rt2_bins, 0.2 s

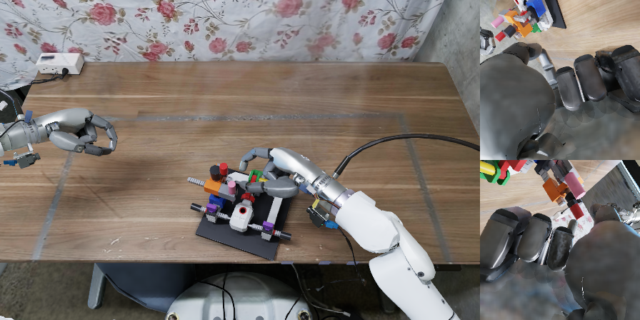R 407 -12 231, 3 83 -56, -100 5 2, 26, tips -51 -136 238, -49 -169 238, -18 -133 140, 0 -134 138, 15 -145 126. L 477 276 232, -37 -74 -56, 91 -18 -37, 0, tips -53 161 210, -55 167 212, -27 150 121, -12 153 121, 8 162 108. Camera 32 1 866, 55 -1 -84, -1 -100 0

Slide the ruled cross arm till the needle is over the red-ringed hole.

0 128 128 128 128 128 128 179 128 128 128 128 128 128 128 128 128 128 128 128 128 128 128 127 117 122 115 132 129 255 128 128 128 128 128 128 128 128 128 128 128 128 128 128 128
